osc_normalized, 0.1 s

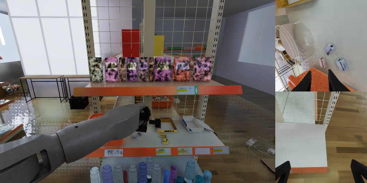R 607 -294 -440, 80 -10 -59, -1 -99 15, 89. L 813 44 85, 66 0 -75, -75 11 -66, 25. Base. Camera 142 61 517, 95 0 -31, 0 -100 0

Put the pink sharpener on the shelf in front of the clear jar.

done
